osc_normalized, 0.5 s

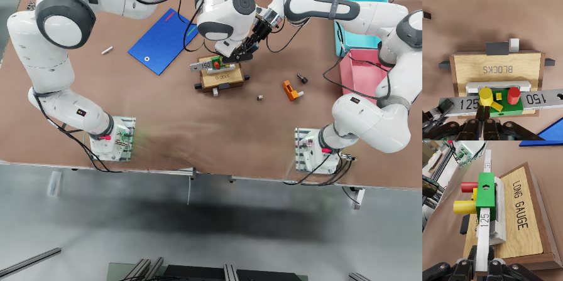R 388 -109 120, -60 55 -59, 78 22 -59, 15. L 330 -39 202, 17 4 -98, -23 97 0, 1. Camera -246 9 1035, 22 1 -98, 6 -100 0

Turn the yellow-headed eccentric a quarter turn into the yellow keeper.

[-0.016, -0.008, -0.001, 0.060, -0.232, 0.000, 1.00, -0.006, -0.009, -0.001, -0.009, 0.006, -0.002, 0.96]
